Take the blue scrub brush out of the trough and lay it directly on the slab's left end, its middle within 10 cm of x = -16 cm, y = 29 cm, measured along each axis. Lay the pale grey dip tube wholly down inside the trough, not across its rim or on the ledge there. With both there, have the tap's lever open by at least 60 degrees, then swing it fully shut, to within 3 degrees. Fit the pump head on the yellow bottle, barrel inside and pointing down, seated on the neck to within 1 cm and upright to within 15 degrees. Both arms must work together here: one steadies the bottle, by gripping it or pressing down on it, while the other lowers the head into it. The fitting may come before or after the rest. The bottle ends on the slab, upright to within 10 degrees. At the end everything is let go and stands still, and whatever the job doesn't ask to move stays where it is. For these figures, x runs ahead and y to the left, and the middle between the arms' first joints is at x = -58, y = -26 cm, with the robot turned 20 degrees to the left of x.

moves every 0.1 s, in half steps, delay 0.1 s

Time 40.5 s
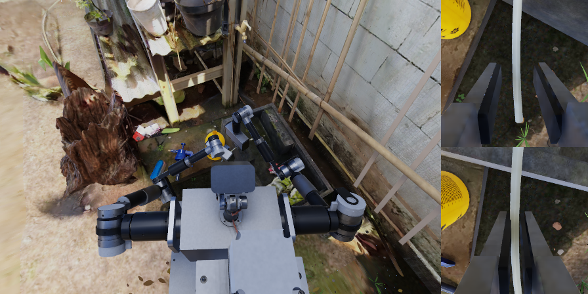C558 R527795429508599506562500422005e579763372 L508794410518596521578500437022e428770362

hold
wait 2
L496478502
L490458503
L484444507500500498534
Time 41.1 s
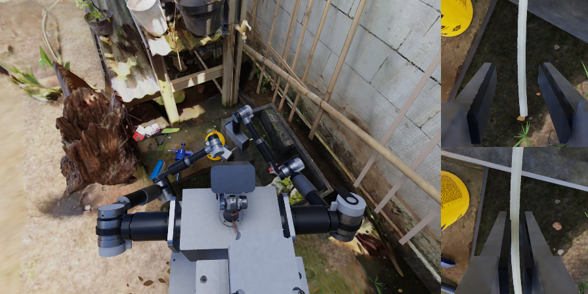C558 R527795429508599506562500422005e579763372 L507792410517596521578500437026e428769363

L478438509500500498534
L473444511500500500511
L471454511
L484474507
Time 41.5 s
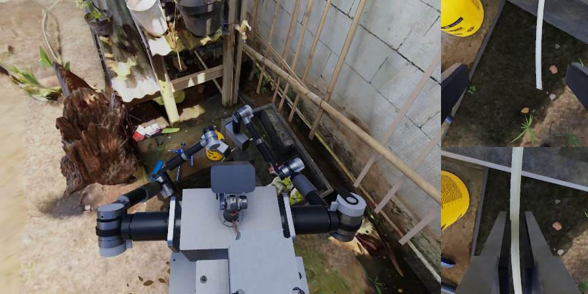C558 R527795429508599506562500422005e579763372 L502780412517596521578500437060e428764367

L496492504e488492509
Le490494505
hold
hold
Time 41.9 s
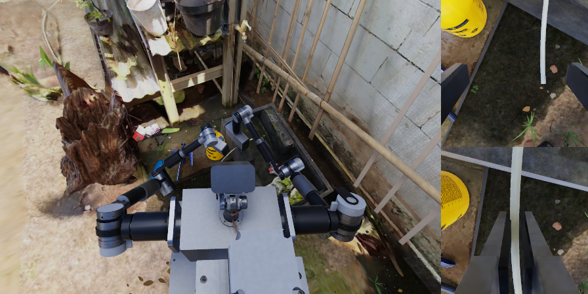C558 R527795429508599506562500422005e579763372 L501778413518596521578499437060e427763368

hold
R500502502500498500500e500500500
R504504506500494500500e504500502
R507506510498490502500e508500502
R513508517498484502500e510500503
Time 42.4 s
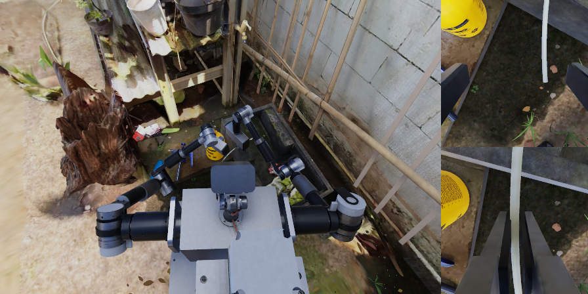C558 R528796430508599507564500423005e580763373 L501778413518596521578499437060e427763368

R517510523500480502500e514502505
R521512527500478502500e518502505
R524512531500474502500e520500507
R526514533500470502500e522500507
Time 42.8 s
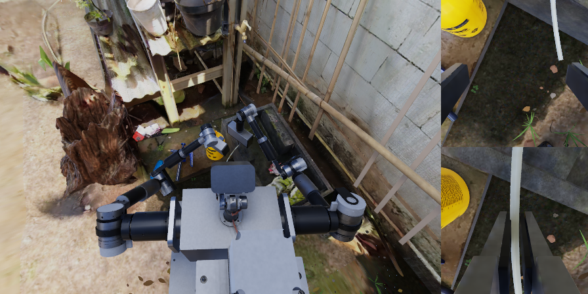C558 R531797435505600507576501435005e583763374 L501778413518596521578499437060e426763369

R532516536500468502500e524500507
R536516540500466502500e526500507
R536516542502464502500e526500507
R540518542502464502500e528500507
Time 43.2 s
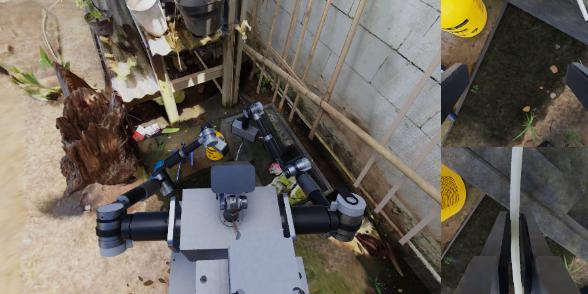C558 R538801443502600509590502456005e588763375 L501778413518596521578499437060e426763369

R542518542502462500500e530500508
R544516542504462500500e530500506
R546516542504462502500e532502506
R548516543504462500500e532500506
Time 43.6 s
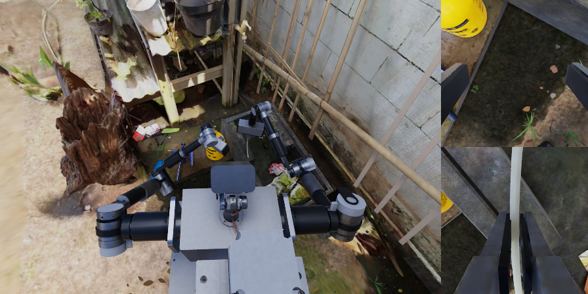C558 R546804452498599511599504484005e594763376 L501778413518596521578499437060e426763369

R548514541506464500500e530500504
R546514538506466500500e528502503
R546512536506468498500e528500503
R544510534506468498500e526500503
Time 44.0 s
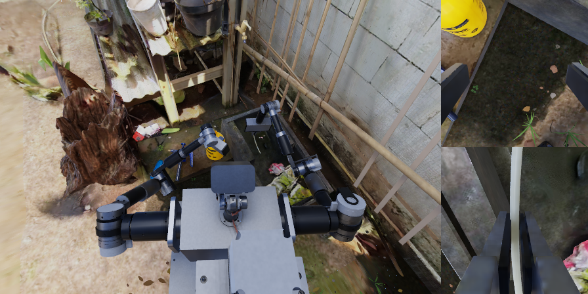C558 R556807461494599514599504512005e600763377 L501778413518596521578499437060e426763369

R542510532506470498500e526500501
R539510528506474498500e524500501
R535508524506478498500e520500501
R529506520504482498500e516500501
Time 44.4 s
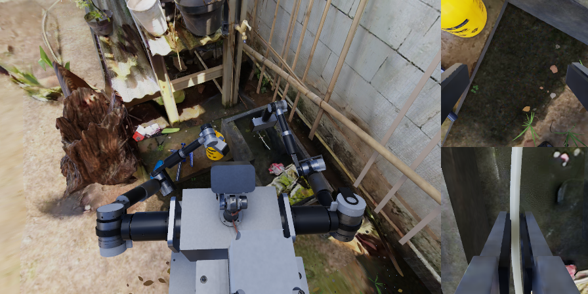C558 R564809467492598517594501533005e605763378 L501778413518596521578499437060e426763369

R523504515504484498500e512498501
R517502511502488500500e510500501
R512502507e506500500
R506500504e502500500
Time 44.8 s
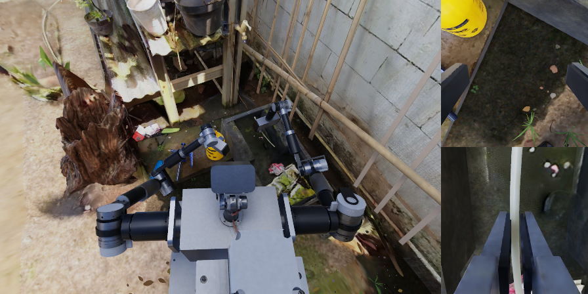C558 R568810470491598518590500543005e607763378 L501778413518596521578499437060e426763369

R502500502
hold
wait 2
R498520504e498506496
R495572512e491512489
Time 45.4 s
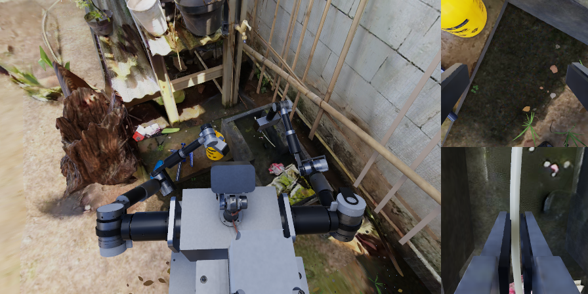C558 R568811471490598518590501543005e607763378 L501778413518596521578499437060e426762369

R495632516e483520483
R498676504e477526477
R501686488e475526475
R503662474e479524477
